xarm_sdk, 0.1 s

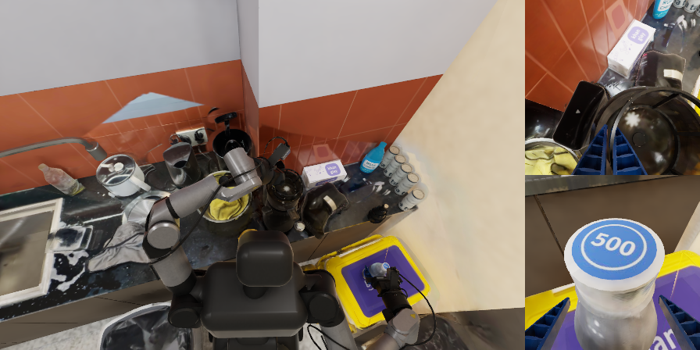R 133 -569 -49, 85 0 -53, 1 -100 0, 91. L 406 -88 364, 49 -43 -76, -67 -74 -1, 5. Camera -91 -16 1164, 52 -1 -85, -1 -100 1
right.set_servo_cartesian([133.0, -568.8, -49.3, 179.9, -57.8, 0.4])
right.set_gripper_position(769)
left.set_servo_cartesian([405.8, -88.3, 363.9, -178.9, -40.8, -42.9])
left.set_gripper_position(44)

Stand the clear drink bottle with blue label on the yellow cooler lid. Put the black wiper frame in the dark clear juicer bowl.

right.set_servo_cartesian([133.0, -568.8, -49.3, 179.8, -57.8, 0.4])
right.set_gripper_position(791)
left.set_servo_cartesian([405.6, -86.0, 347.8, -179.0, -40.5, -42.7])
left.set_gripper_position(0)
